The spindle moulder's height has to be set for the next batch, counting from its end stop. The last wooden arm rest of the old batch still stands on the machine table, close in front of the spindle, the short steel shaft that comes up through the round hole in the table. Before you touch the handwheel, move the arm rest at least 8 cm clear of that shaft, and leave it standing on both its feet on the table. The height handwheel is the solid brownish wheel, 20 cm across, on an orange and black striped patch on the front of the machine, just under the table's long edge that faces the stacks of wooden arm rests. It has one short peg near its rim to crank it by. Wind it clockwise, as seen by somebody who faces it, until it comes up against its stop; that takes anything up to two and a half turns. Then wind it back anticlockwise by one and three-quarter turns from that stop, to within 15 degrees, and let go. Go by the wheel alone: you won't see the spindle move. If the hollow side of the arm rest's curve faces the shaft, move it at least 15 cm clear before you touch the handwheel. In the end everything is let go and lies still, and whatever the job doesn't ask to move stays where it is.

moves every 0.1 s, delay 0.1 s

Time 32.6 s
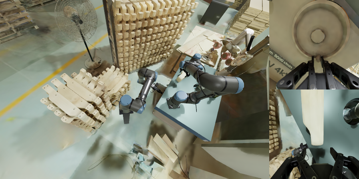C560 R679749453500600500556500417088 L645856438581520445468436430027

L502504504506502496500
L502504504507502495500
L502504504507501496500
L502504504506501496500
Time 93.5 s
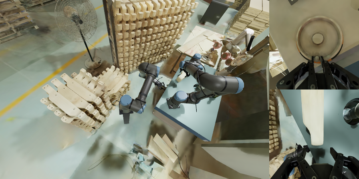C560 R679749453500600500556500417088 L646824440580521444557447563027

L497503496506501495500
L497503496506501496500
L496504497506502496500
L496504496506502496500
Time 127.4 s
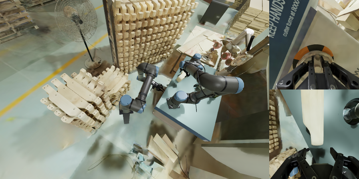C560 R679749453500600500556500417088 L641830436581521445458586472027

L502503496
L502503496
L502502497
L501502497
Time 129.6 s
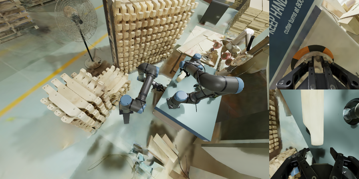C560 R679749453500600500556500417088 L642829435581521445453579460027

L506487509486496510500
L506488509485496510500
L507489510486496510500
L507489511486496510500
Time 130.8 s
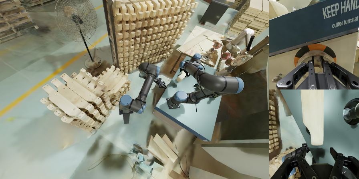C560 R679749453500600500556500417088 L650820446581521445441519421027

L508498511485496510500
L507499511485496510500
L507500511485496510500
L507500511485496510500
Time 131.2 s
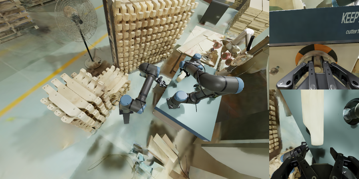C560 R679749453500600500556500417088 L652820450581521445444498417027

L508501512485496510500
L508502511485496510500
L508503511485496510500
L507504510485497510500
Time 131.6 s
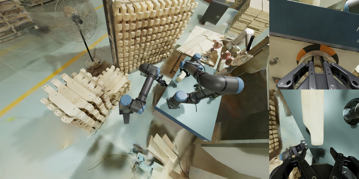C560 R679749453500600500556500417088 L655820454581521445451473417027

L507505510485497510500
L507506510485496510500
L506507510485496511500
L506507509485496511500
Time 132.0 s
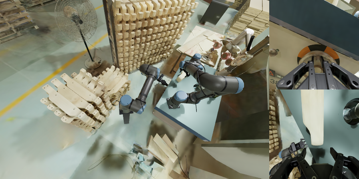C560 R679749453500600500556500417088 L658822458581521445459454422027

L506508509485496511500
L506508509485496510500
L506509508485496510500
L505510508485496510500
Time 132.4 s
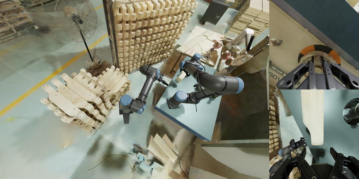C560 R679749453500600500556500417088 L660825461581521445470435431027

L505511507485496510500
L505511507485496510500
L504512506485496510500
L504512505485496510500
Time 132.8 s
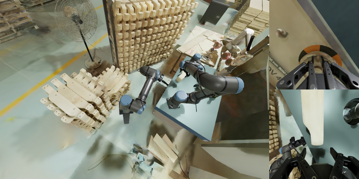C560 R679749453500600500556500417088 L662828464581521445483419443027

L503513505485497510500
L503513504485497510500
L501509502490498507500
L501508502491497506500
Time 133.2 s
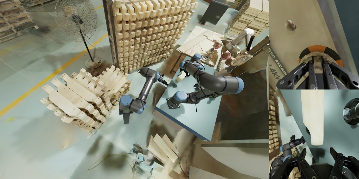C560 R679749453500600500556500417088 L663832465581521445495409458027

L501508502491498506500
L501509502490497507500
L501509501491498507500
L500509500492498506500
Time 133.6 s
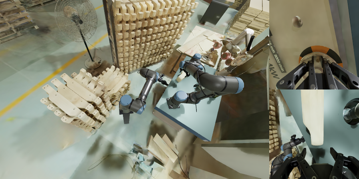C560 R679749453500600500556500417088 L663835466581521445503405468027

L500509501492498506500
L500507500493498505500
L500507500494498504500
L500507500494499504500
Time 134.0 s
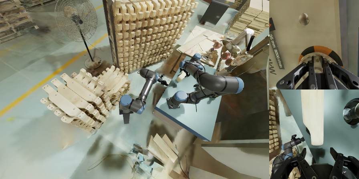C560 R679749453500600500556500417088 L664837467581521445510403477027

L500506500494499504500
L499506500495499504500
L499505499496499503500
L499505499496499503500
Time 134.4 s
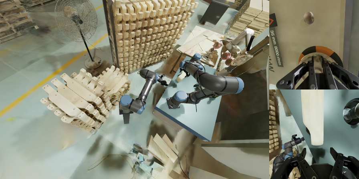C560 R679749453500600500556500417088 L664839467581521445514402483027

L499505499496499502500
L499504500497499502500
L499504500497499502500
L499504500497500502500
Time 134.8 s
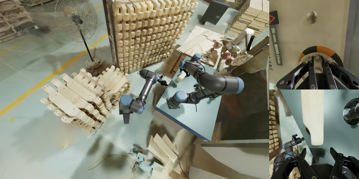C560 R679749453500600500556500417088 L664840467581521445517402488027

L499505499497500502500
L499505499497499502500
L499504499497499503500
L499504499496499503500
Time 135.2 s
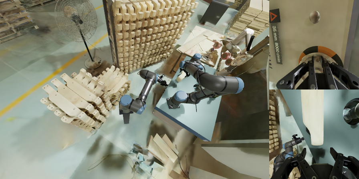C560 R679749453500600500556500417088 L664841467581521445519402492027

L499504499497500503500
L499505499497499502500
L499504499497499502500
L499503500
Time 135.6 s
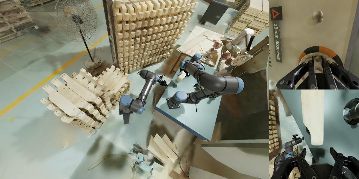C560 R679749453500600500556500417088 L664842467581521445522403495027

L499502500
L499502500
L499502500
L499502500
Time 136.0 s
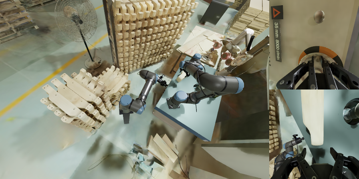C560 R679749453500600500556500417088 L664842467581521445523403497027

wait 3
L494500503500500500540
L490500506500500500540
L487499509500500500540
L490497509500500500540
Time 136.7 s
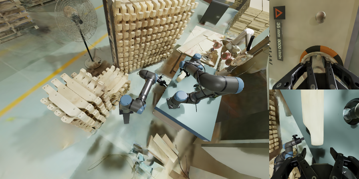C560 R679749453500600500556500417088 L661843468581521445523403497052

L491497508501500500536
L492497508501500499524
L494496507501500499512
L494496507
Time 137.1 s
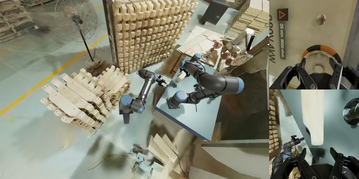C560 R679749453500600500556500417088 L657842471581521445523403496088

L494499504
L494498505
L495498505
L496498505
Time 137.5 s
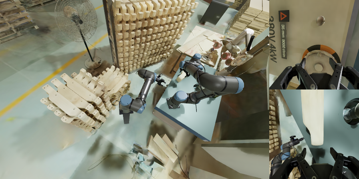C560 R679749453500600500556500417088 L655843472581521445523403497088

L496498504
L497498504
L497499503
L497498503
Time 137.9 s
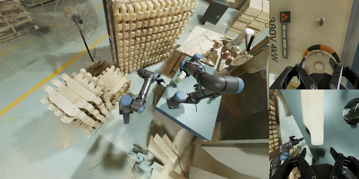C560 R679749453500600500556500417088 L654842473581521445523403496088

L497499502
L497499502
L498499502
L498499503
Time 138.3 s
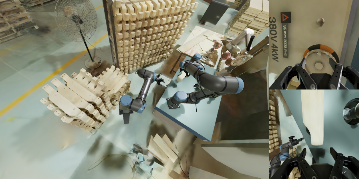C560 R679749453500600500556500417088 L652842474581521445523403496088

L499498503
L498499502
L498499501
L498499502
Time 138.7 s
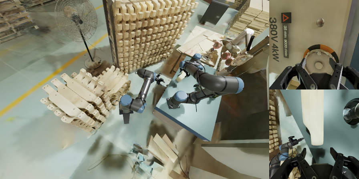C560 R679749453500600500556500417088 L652842474581521445523403496088

L498499502
L498499502
L498499502
L499499502
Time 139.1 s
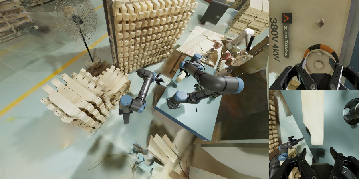C560 R679749453500600500556500417088 L651842475581521445523403496088

L499499502
hold
hold
hold
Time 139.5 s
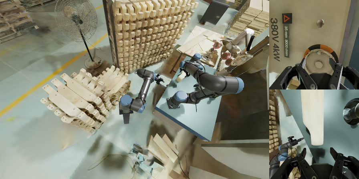C560 R679749453500600500556500417088 L651842475581521445523403496088

hold
hold
hold
hold
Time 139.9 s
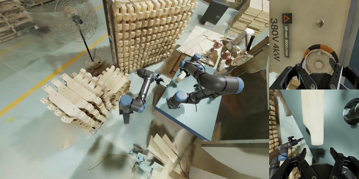C560 R679749453500600500556500417088 L651842475581521445523403496088

hold
hold
hold
hold
